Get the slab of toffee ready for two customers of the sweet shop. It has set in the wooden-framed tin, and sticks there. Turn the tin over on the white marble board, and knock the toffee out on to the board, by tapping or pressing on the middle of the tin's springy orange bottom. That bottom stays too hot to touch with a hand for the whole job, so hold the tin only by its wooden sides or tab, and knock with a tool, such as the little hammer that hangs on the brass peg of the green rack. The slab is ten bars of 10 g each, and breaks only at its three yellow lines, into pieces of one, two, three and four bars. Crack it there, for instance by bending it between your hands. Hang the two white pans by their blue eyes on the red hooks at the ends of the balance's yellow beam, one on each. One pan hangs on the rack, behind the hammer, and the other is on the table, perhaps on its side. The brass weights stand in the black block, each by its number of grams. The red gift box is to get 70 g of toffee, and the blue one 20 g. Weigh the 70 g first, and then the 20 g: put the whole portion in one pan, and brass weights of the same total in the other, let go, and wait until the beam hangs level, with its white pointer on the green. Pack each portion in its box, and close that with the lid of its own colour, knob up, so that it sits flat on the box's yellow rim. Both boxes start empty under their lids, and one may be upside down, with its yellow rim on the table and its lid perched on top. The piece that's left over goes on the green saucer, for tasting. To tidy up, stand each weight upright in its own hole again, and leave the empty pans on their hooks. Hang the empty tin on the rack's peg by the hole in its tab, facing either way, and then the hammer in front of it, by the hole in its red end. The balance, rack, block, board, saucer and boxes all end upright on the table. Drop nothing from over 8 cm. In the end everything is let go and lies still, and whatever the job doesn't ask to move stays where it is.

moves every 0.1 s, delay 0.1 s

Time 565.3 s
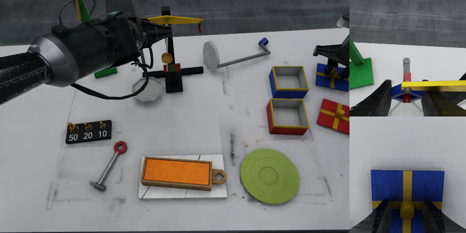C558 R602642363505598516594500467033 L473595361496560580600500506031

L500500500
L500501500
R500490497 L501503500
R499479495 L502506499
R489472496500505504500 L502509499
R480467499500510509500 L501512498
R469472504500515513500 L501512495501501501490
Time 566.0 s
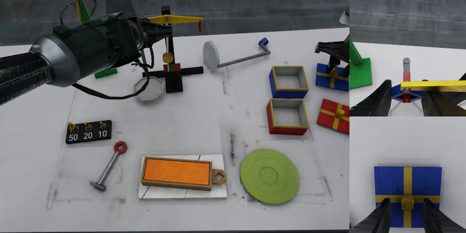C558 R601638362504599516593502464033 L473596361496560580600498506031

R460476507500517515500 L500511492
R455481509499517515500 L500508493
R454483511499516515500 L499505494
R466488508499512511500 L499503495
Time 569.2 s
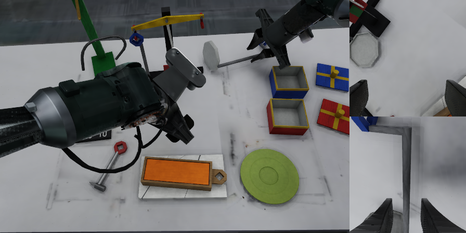C558 R547634377457588523530538412029 L490613320510589545565529429081

L515517474488519510500
L514517474488519510500
L514517474487520510500
L514517475487520510500
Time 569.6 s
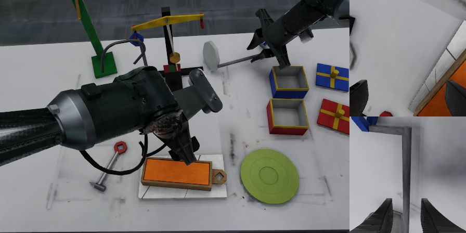C558 R547634377457588523530538412029 L494618311508594532544526414081

L513518475487520510500
L513518476488519510500
L512518476488519510500
L509513483491513507500
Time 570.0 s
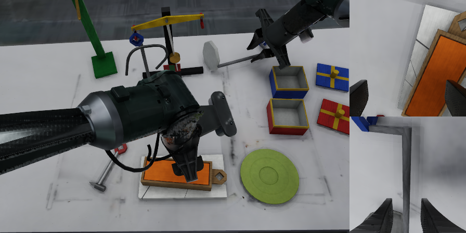C558 R547634377457588523530538412029 L498623304502598519521518404081

L507512485491512506500
L507511487491511505500
L507511487491511505500
L506509489493508504500
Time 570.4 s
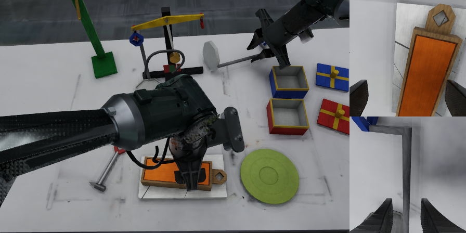C558 R547634377457588523531538413029 L500627300497599511506511401081

L505509491494507504500
L505509492494507503500
L505509492494507503500
L505509491494507503500
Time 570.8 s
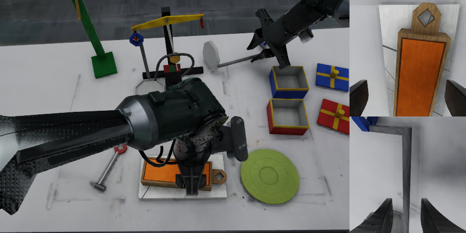C558 R547634377457588523531538413029 L501629298494600507497507400081

L505509491494507503500
L505508492495506503500
L504506494496504502500
L503504496497502501500
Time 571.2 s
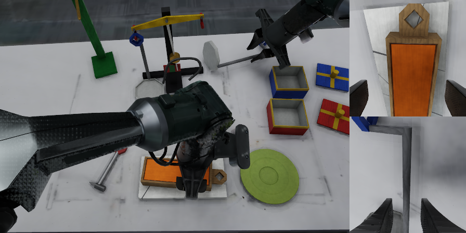C558 R547634377457588523531538413029 L501631296491600504490503401081

L503502497
L503502497
L503502497
L502502497
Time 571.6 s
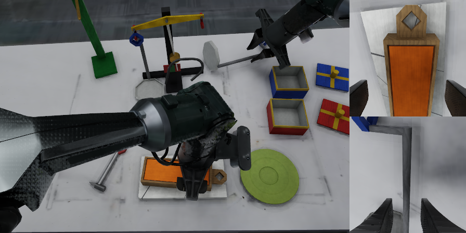C558 R547634377457588523531538413029 L502631296490600503489502401081

L501502498
hold
hold
hold
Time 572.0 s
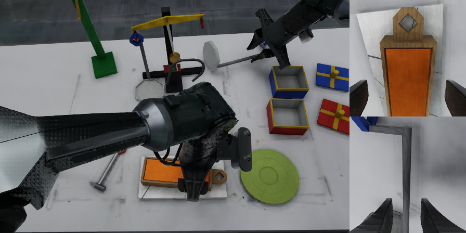C558 R547634377457588523531538413029 L502632295490600501489500401081

hold
R494511504 L499507500500500501500
R489521507 L498515500500500502500
R488524508 L498521500500500503500
R489521506 L497524500501500504500
R493512505 L497522501501499503500
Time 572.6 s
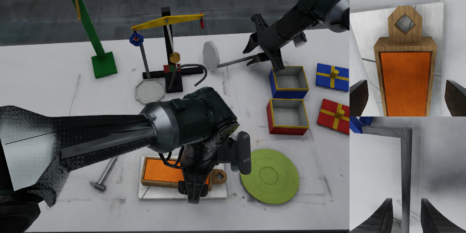C558 R545639378457588522531537412029 L502636294488599500488498401081

R497504504 L496520501501499503500
R498501503501500500487 L496513502
R498501502500500500487 L496508502
R498501502500500500493 L497504502
